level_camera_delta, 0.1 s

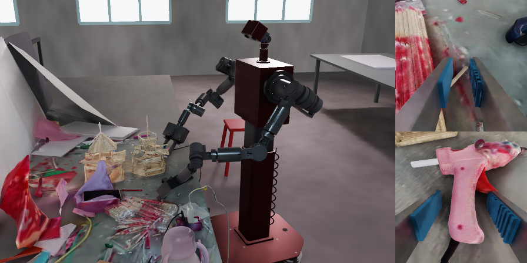R -183 871 2056, -46 76 -45, -71 -1 70, 54. L -159 868 1528, -52 74 43, 64 1 76, 20. Camera 888, 0 34 94, 100 0 0

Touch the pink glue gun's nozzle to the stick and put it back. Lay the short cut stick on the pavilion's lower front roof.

R500500500500500500499 L500502500499500499501
